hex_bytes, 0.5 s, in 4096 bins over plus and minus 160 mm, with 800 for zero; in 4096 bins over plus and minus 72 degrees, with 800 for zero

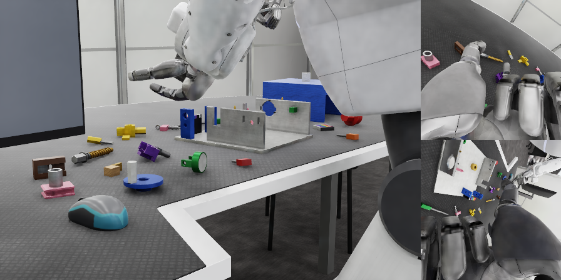R 148 -15 1417, 9 76 -65, 73 -50 -47, 96, tips -67 -43 196, -66 -157 195, -28 -79 94, -8 -80 88, 11 -86 81. L -118 71 917, -87 -3 49, 46 32 83, 53, tips -54 69 193, -55 135 194, -26 85 90, -5 87 85, 13 92 75. Camera 251, 0 20 98, 100 0 0

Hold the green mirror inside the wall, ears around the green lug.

80080080080080080000080080080080080080080080080080080080080080080074D8BC70A7FA78378E70E800800800800800800800800800800800800800800800
